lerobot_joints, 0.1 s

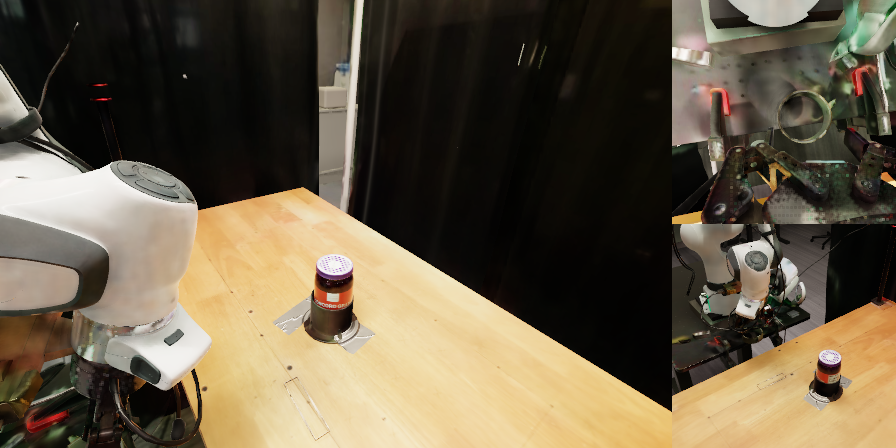R joints 20 -3 -17 -172 8 150 1, 207 24 43, -35 7 -93, 11 99 3, 89. Camera 307 -314 472, 50 73 -47, 84 -54 5
{"j1.pos": 19.8, "j2.pos": -3.1, "j3.pos": -17.4, "j4.pos": -172.0, "j5.pos": 7.7, "j6.pos": 149.8, "j7.pos": 1.1, "grip.pos": 100}

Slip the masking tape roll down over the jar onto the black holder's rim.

{"j1.pos": 20.4, "j2.pos": -1.0, "j3.pos": -17.3, "j4.pos": -171.1, "j5.pos": 7.2, "j6.pos": 151.0, "j7.pos": 3.5, "grip.pos": 100}
